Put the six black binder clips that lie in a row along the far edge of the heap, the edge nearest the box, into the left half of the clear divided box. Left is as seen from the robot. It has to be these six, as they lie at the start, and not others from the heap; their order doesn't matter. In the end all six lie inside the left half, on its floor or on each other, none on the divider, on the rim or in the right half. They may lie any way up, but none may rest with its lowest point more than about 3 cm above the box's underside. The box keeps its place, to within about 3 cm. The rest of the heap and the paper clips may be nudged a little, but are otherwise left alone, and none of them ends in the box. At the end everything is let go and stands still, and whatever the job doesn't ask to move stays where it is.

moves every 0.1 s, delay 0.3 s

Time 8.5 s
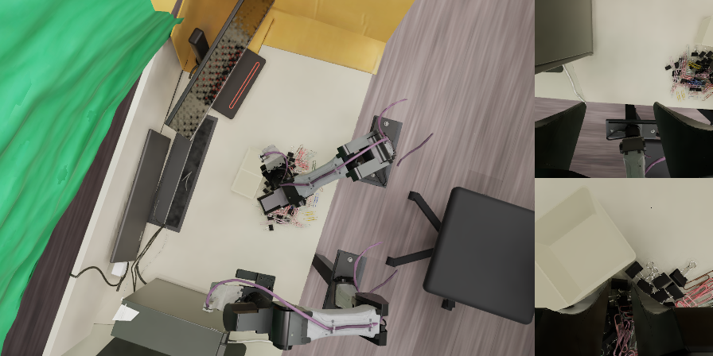C586 R506858286464569563587500550028 L491785196456589512526500597087

R500500501501500499480
R500501501501500499480
R501501501501500499490
R502501501500500499489
R502501501500500499490
R501490500499500501490
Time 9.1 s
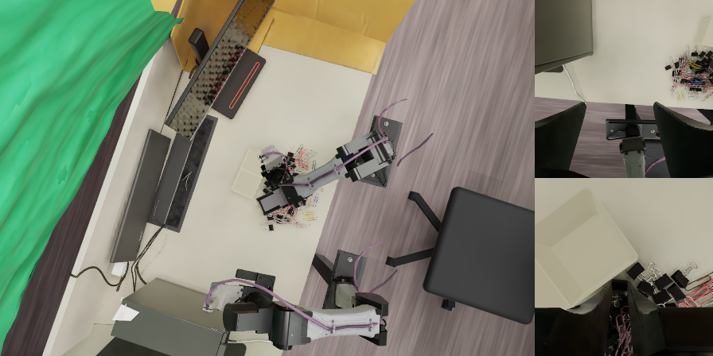C586 R505858286464569563587500550019 L491785196456589512526500597087

R501479499497500504490
R502467498495500506490
R504455497492499507490
R504450497492499509490
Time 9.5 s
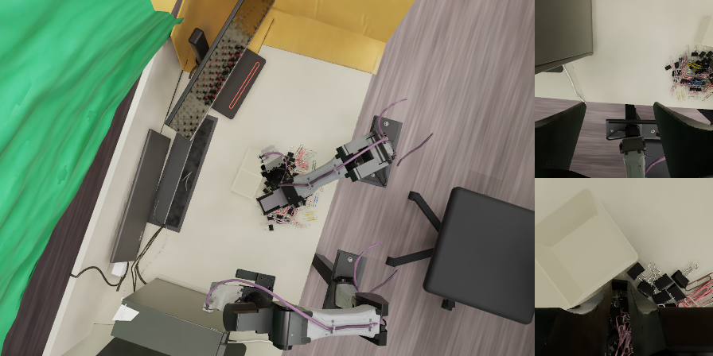C586 R505858286464569563587499550019 L491785196456589512526500597087

R504452497492499510490
R496460497494498508490
R489465496495496506490
R478481492499491498490
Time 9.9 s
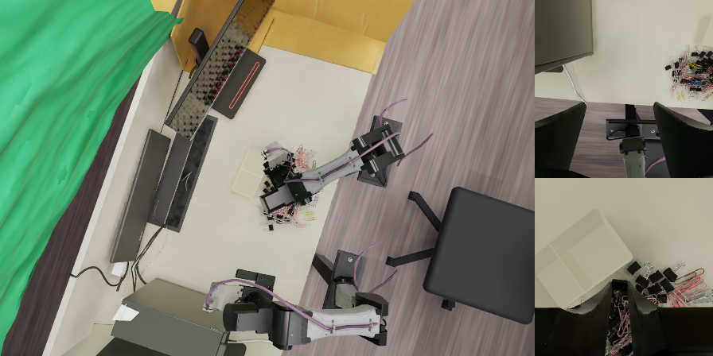C586 R506846286459569560586508550019 L491785196456589512526500597087

R472493489503486492490
R466501488506482488490
R467507488507479486490
R476503491505483490490
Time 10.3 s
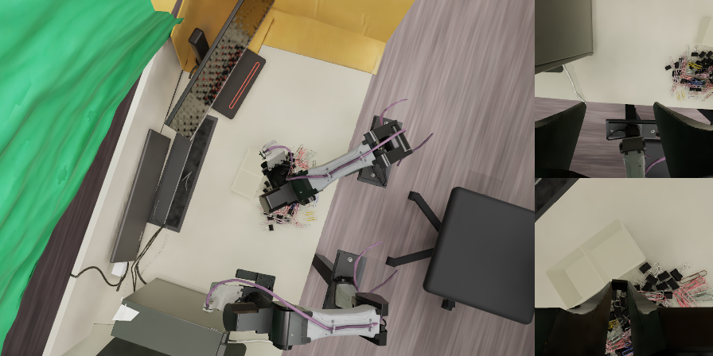C586 R501838283453568556583513554019 L491785196456589512526500597087

R477497492503484492490
R477497493503485493490
R477498493502486494490
R482504495502488494490
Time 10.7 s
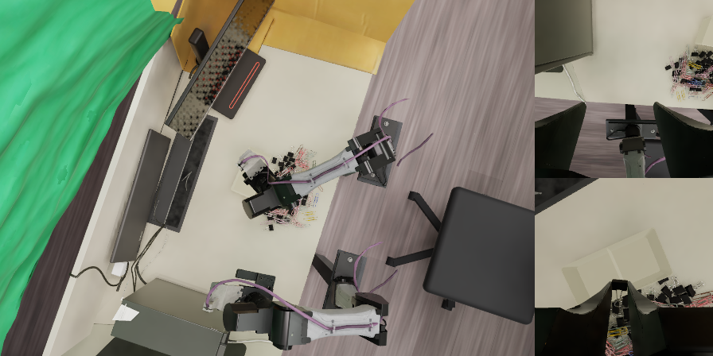C586 R491839279452570552573499568019 L491785196456589512526500597087

R486506496501490494490
R489507497501493495490
R493506498500495496490
R497506498499497498490
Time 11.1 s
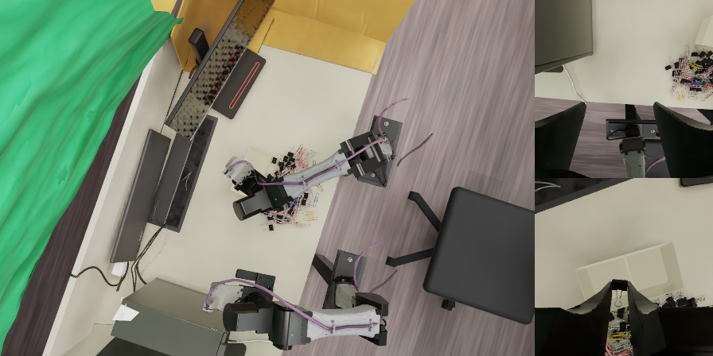C586 R485840277450571549563492577019 L491785196456589512526500597087

R499506499499498498490
R500507499
R502510499499499497490
R503509499
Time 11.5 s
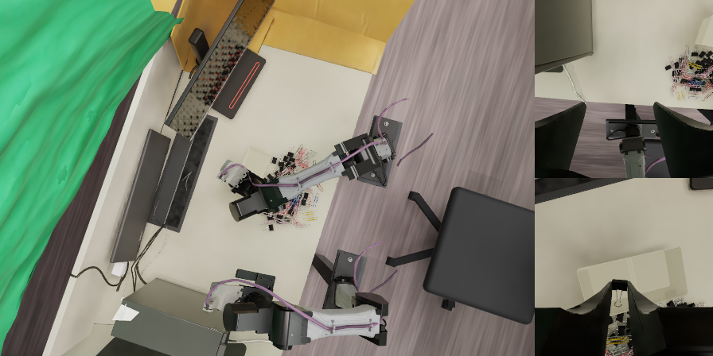C586 R483842276450573548559488580019 L491785196456589512526500597087

R503507499
R502505499
R502504500
R502504500
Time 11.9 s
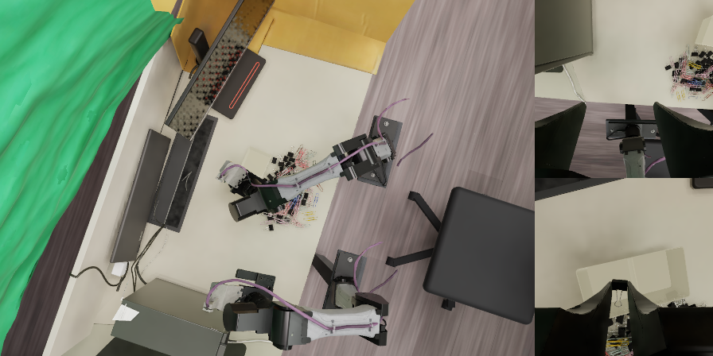C586 R483844276451573548559487580019 L491785196456589512526500597087

R502504500
R502504500
R502503501
R502503502
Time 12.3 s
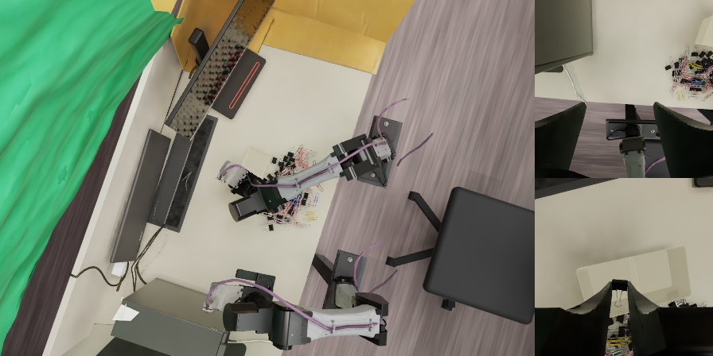C586 R483844276451574547558488580019 L491785196456589512526500597087

R501502502
R501502502
hold
hold
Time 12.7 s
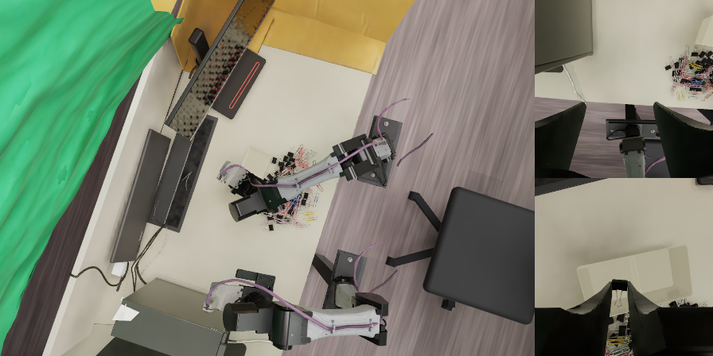C586 R484845275451574546558488581019 L491785196456589512526500597087

hold
hold
hold
R501509500501500498490
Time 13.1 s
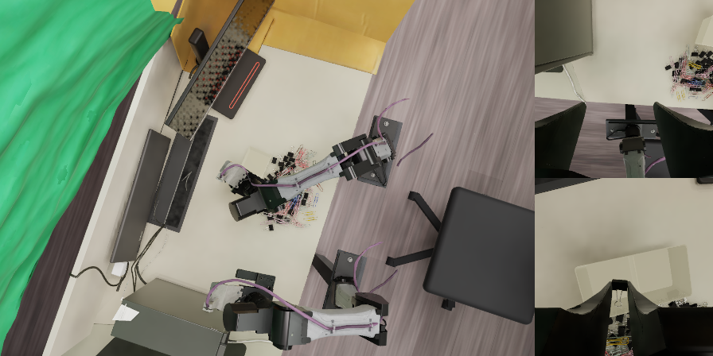C586 R484845276452574546558487581019 L491785196456589512526500597087

R502516501502500497490
R502516501502500497490
R502514501501500497490
R500511500
R499510499501500499490
R500511500
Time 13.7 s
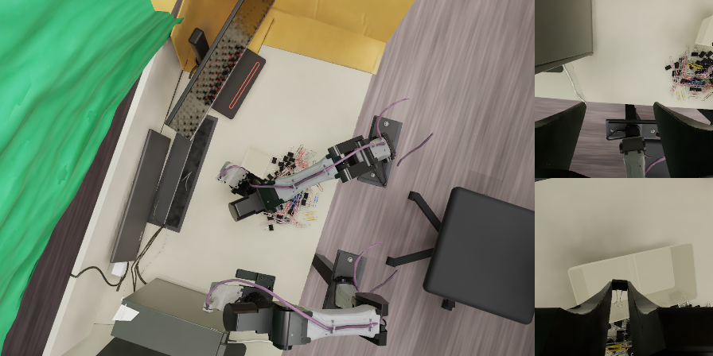C586 R485849276454575547557484580019 L491785196456589512526500597087

R500510500501500498490
R499508499
R498507499
R497506499
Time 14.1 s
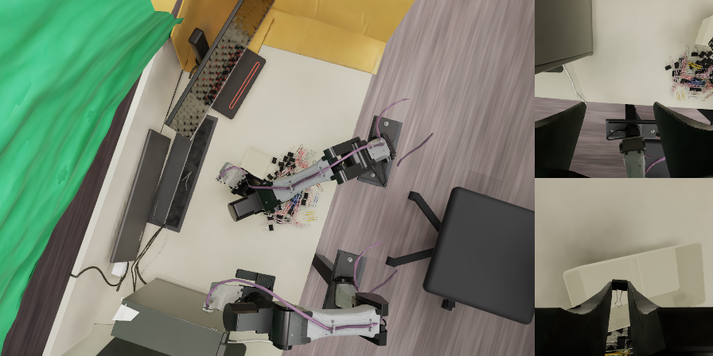C586 R484853276455576548557483580019 L491785196456589512526500597087

R497502499
hold
hold
hold
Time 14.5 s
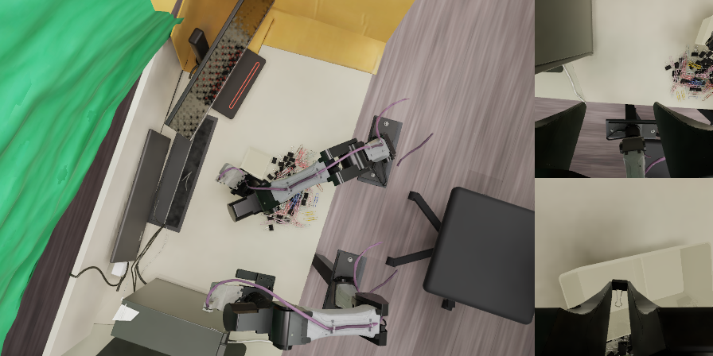C586 R484856276456576548557482580019 L491785196456589512526500597087

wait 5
R499499499
R499499499
hold
R499499499
R499499499500500500514
R499499499500500500509
R499498499500500500506
R498497499
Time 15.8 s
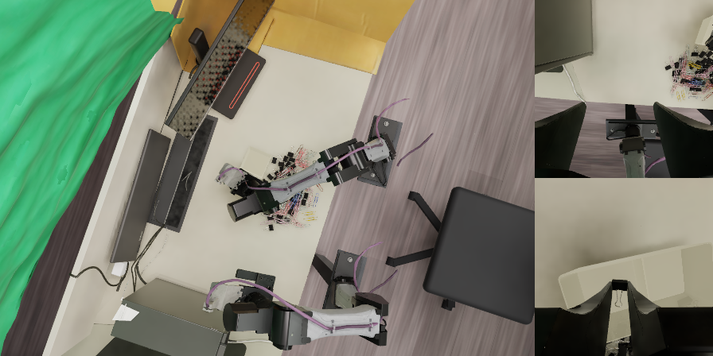C586 R484856276456576548557482580020 L491785196456589512526500597087

R498497499
hold
hold
R500488500499500502500
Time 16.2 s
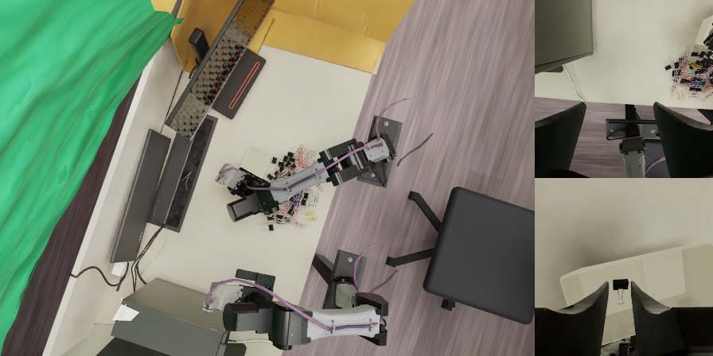C586 R484856276456576548557482580028 L491785196456589512526500597087

R498476499498500505500
R498466499497500507500
R498455499497500509500
R498447499496500511500
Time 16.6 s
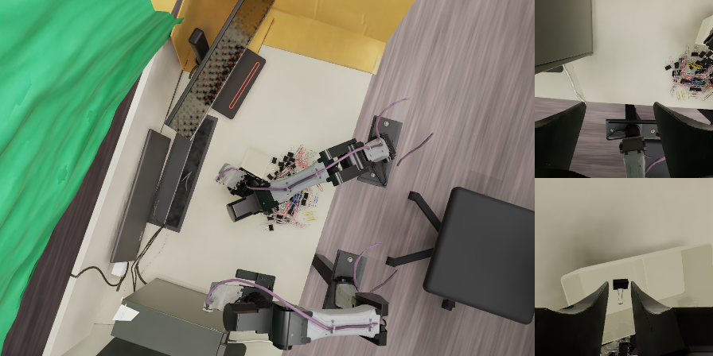C586 R484856276456576548557482580028 L491785196456589512526500597087

R499445499495500511500
R507457504495498508500
R514469508495496505500
R527482515493492503500
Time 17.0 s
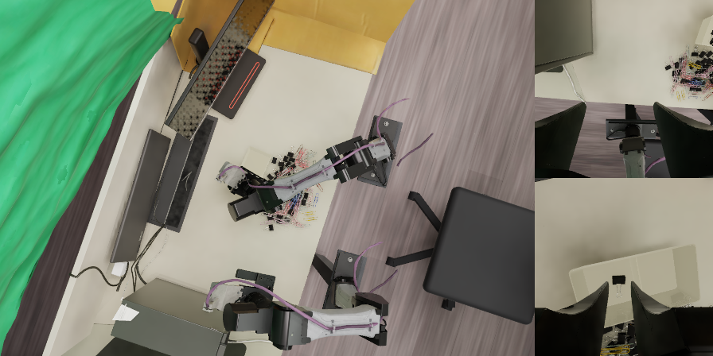C586 R484848276453575547558486580028 L491785196456589512526500597087

R534491520491487502500
R540494522491483504500
R542494520492480506500
R537496513495482505500
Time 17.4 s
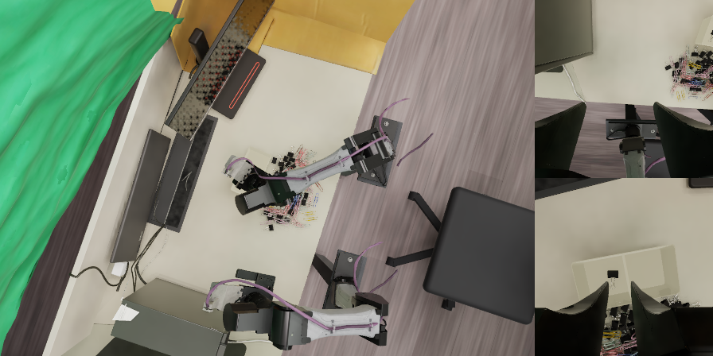C586 R488841279447574541556494583028 L491785196456589512526500597087

R537498512497481506500
R537500512498481509500
R530500509499485506500
R521504504501488504500
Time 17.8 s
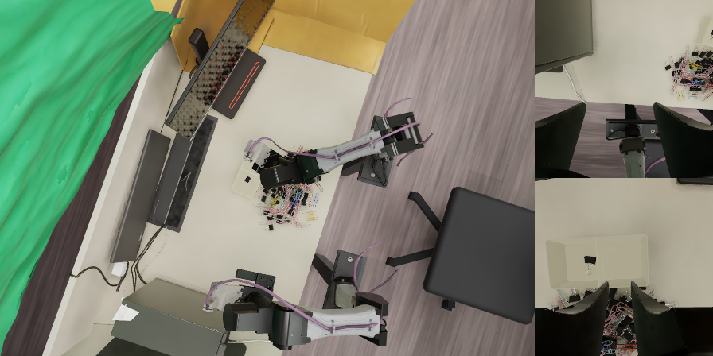C586 R499839286436572527543504590028 L491785196456589512526500597087

R516512502501489503500
R516521502501492498500
R512521501501495496500
R506518498500496496500
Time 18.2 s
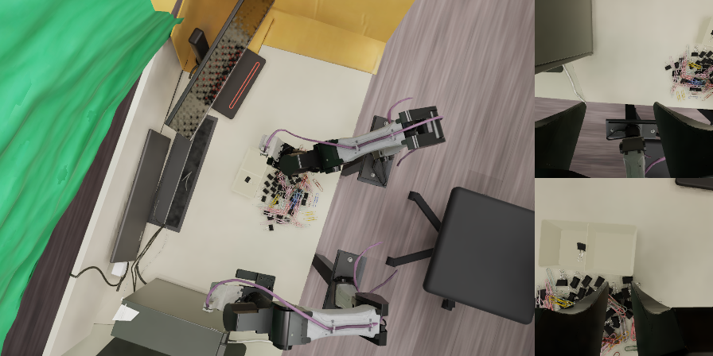C586 R506840290428567519531507595028 L491785196456589512526500597087

R507521498500497495500
R508521499500498495500
R507517499500498496500
R507515499500498496500
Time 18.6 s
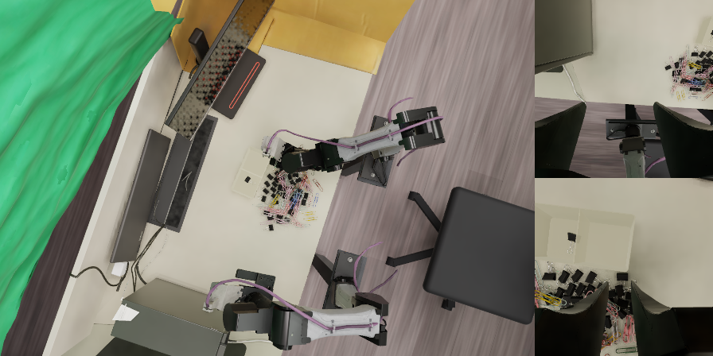C586 R508845291429569517528504596028 L491785196456589512526500597087

R504513498499498497500
R501511498
R499509497
R499505497
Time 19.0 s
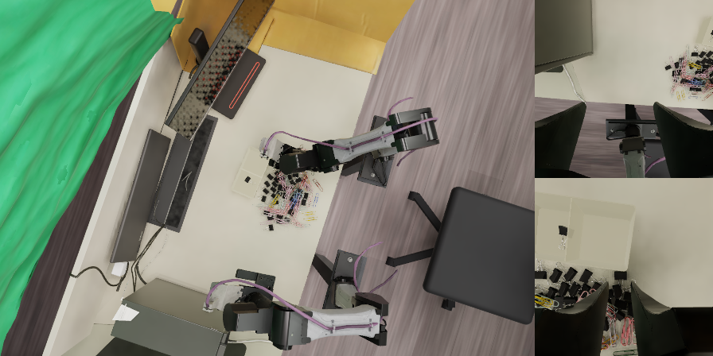C586 R508849291433572518528502596028 L491785196456589512526500597087

R500502497
R500500497
R500499497
R500499497
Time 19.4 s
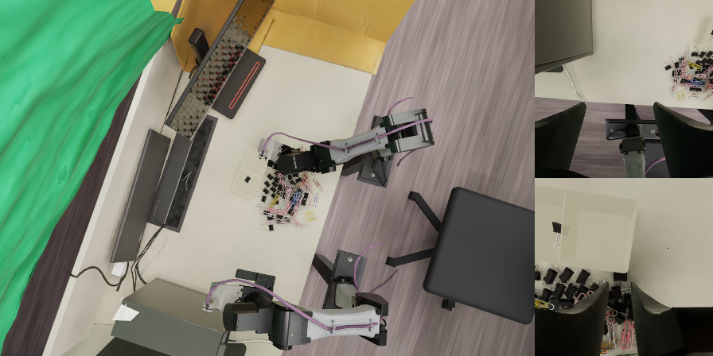C586 R508852291434573518527501596028 L491785196456589512526500597087

R501500498
R502501499
R503501500
R503501501
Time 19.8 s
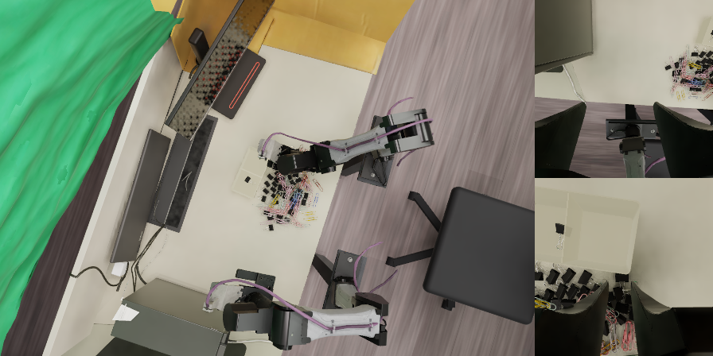C586 R508851290433573517527503596028 L491785196456589512526500597087

R503501501
hold
hold
R499497500
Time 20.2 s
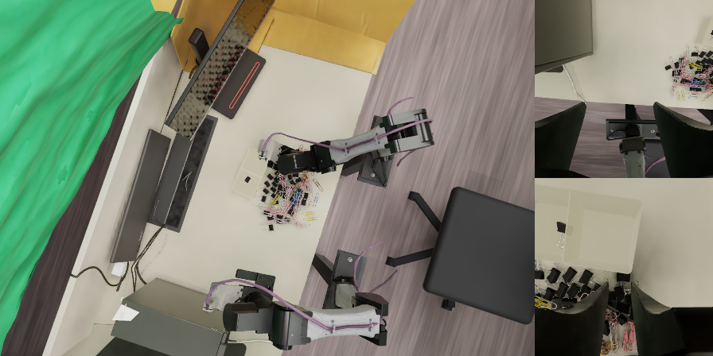C586 R508852290433573516526503597028 L491785196456589512526500597087

R499497500
R499498500
R499498500
hold
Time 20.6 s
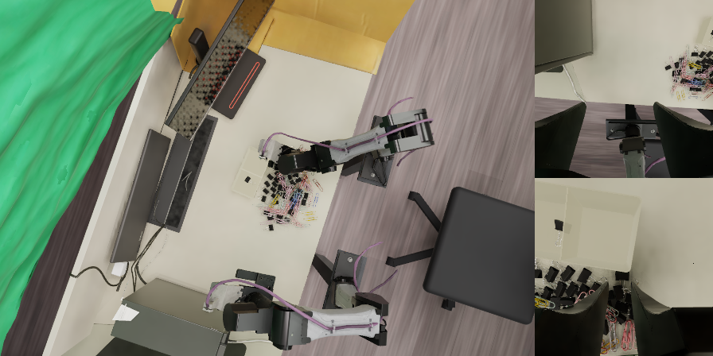C586 R508852290434573516526503597028 L491785196456589512526500597087

hold
R497504502502501500500
R495508503503501500500
R495512504504501499500
R499515505504501497500
R501517504504501496500
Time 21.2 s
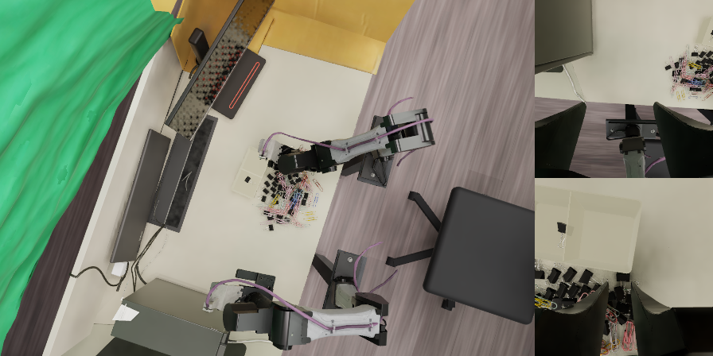C586 R507851290432572515526504597028 L491785196456589512526500597087

R501516504503501496500
R502519504503501495500
R503517503503501495500
R502516503503501496500
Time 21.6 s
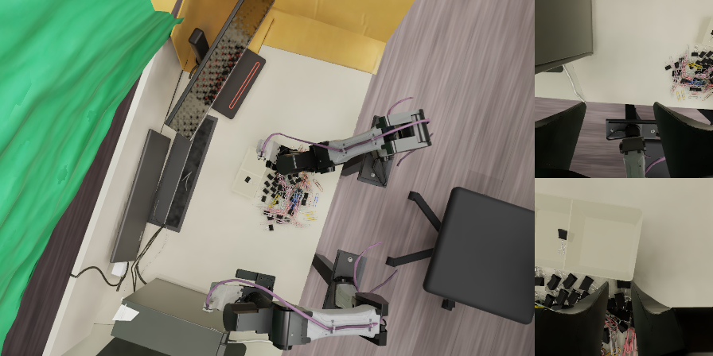C586 R506852290431571517526503597028 L491785196456589512526500597087

R501515503502501496500
R502514503502501496500
R502512503502501496500
R502509503502501497500
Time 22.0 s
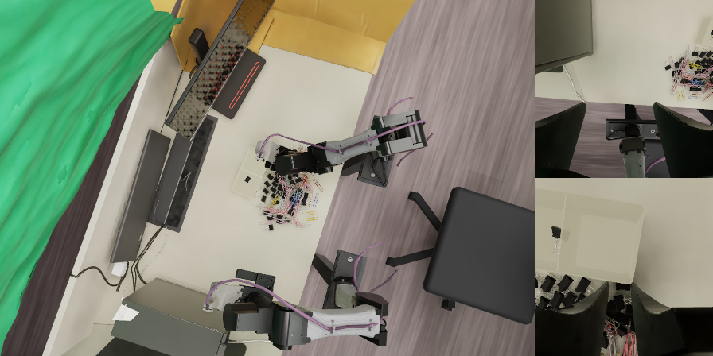C586 R506855290432572517526502597028 L491785196456589512526500597087

R502509502502501497500
R502509502502501497500
R501509502502501497500
R501507502
R500503501
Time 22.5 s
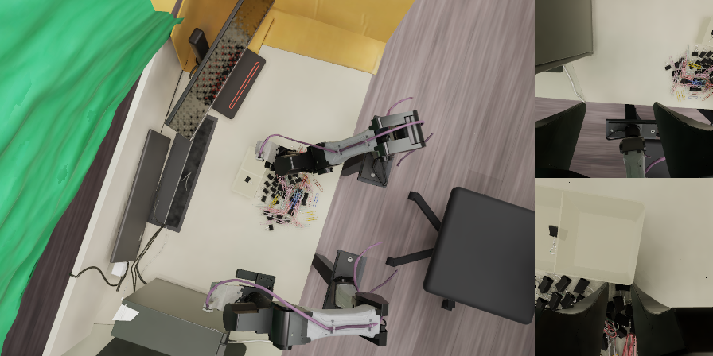C586 R506856290433572517526501597028 L491785196456589512526500597087

hold
hold
R499500500501500500480
R499500500500500500480
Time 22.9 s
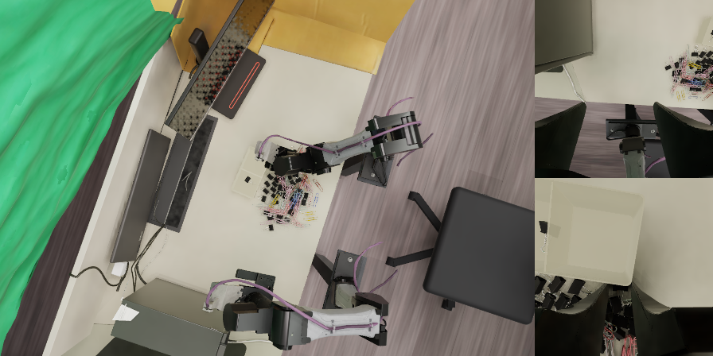C586 R506858291435574518526499596028 L491785196456589512526500597087

R499500500500500500490
R499500500500500500490
R499500499500500500490
R499489498499499503490
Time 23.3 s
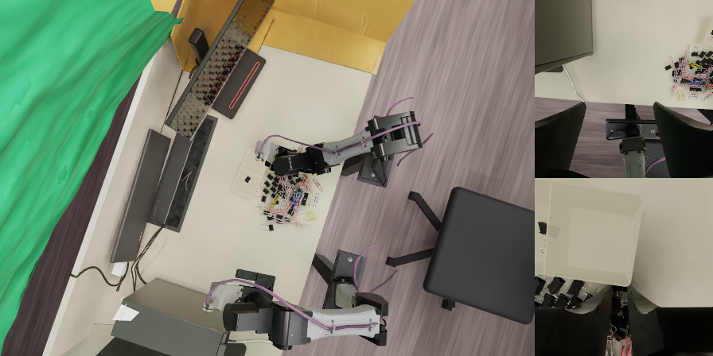C586 R506858291435573519527499596018 L491785196456589512526500597087

R499478498498499505490
R502466497497498507490
R503454496496498509490
R502449495495498512490
R501451495495498513490
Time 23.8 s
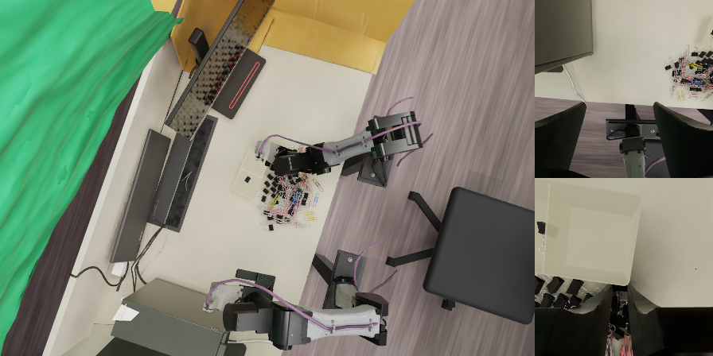C586 R507857291435573520527498596018 L491785196456589512526500597087

R494461491495498510490
R489472488496498505490
R479482483497499501490
R470487477497500499490
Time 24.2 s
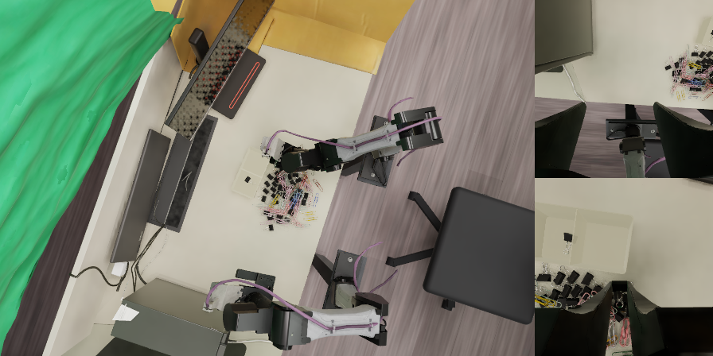C586 R507844291428567518527503596018 L491785196456589512526500597087

R466493474498502498490
R464494474499505498490
R472492480499505500490
R471491481499506502490
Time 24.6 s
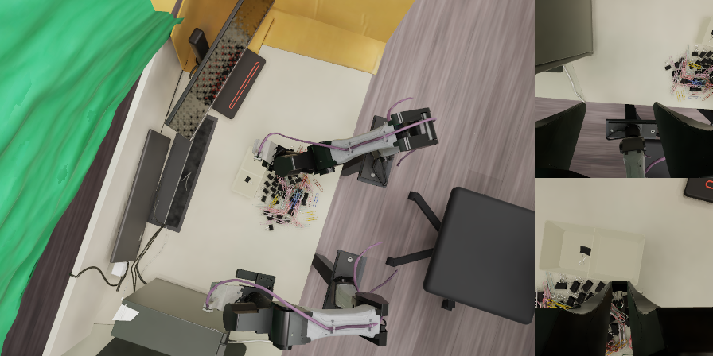C586 R500840288429568517526503596019 L491785196456589512526500597087

R469491481500507502490
R473491481500506502490
R476492482500507502490
R478491485500507503490
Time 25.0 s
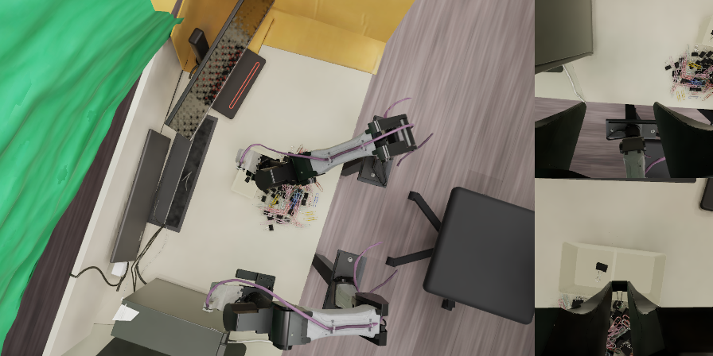C586 R490840282432570522530500595019 L491785196456589512526500597087

R479491486500506504490
R485497488500505503490
R489500490500504502490
R492501491500503501490
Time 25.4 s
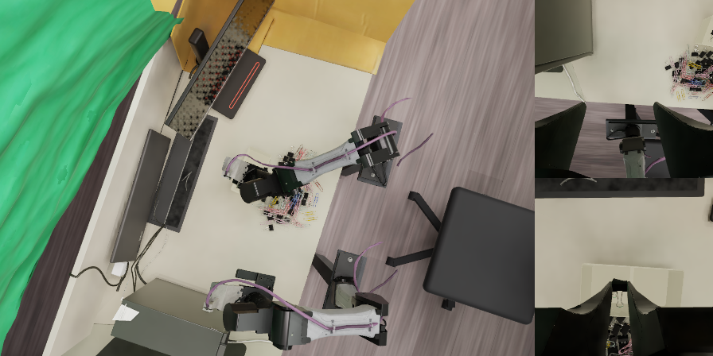C586 R481840277434570527535497594019 L491785196456589512526500597087

R496501494
R499501496499502501490
R500501497499502500490
R501503498
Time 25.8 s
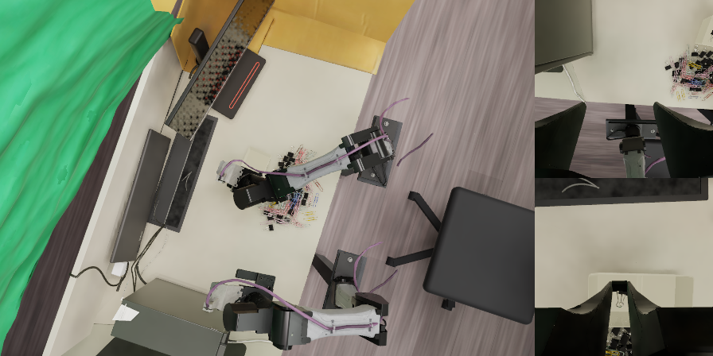C586 R478842276435569531538495592019 L491785196456589512526500597087

R501504498499501500490
R502503498
R502502498
R502502498
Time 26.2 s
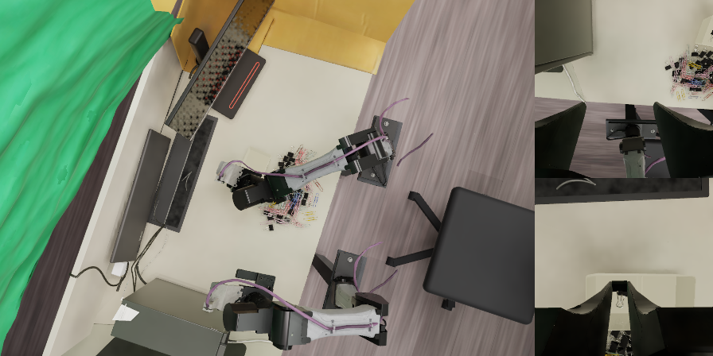C586 R478844276436570532539494592019 L491785196456589512526500597087

R502502498
R502502498
R503502499
R503502499
R503501499
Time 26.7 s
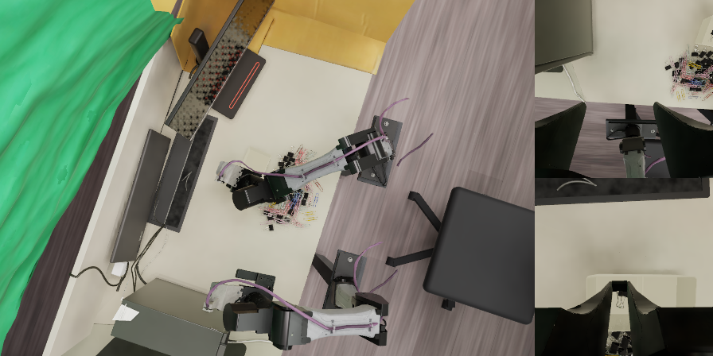C586 R478844276436569532539494592019 L491785196456589512526500597087

R501500499
R501499499
R500498498
R500498499
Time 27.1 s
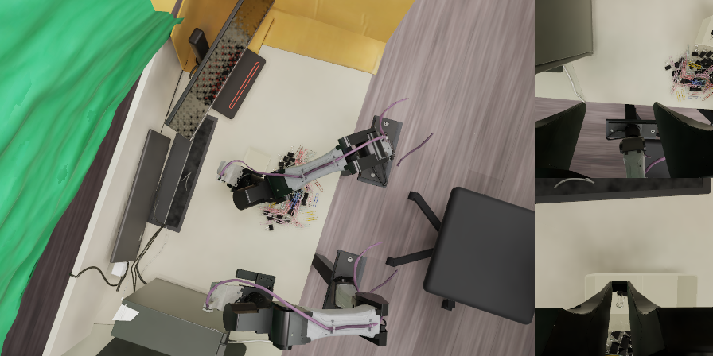C586 R479845276436570532540495591019 L491785196456589512526500597087

R500498499
R500498500
R500498500
R501507500501500498490
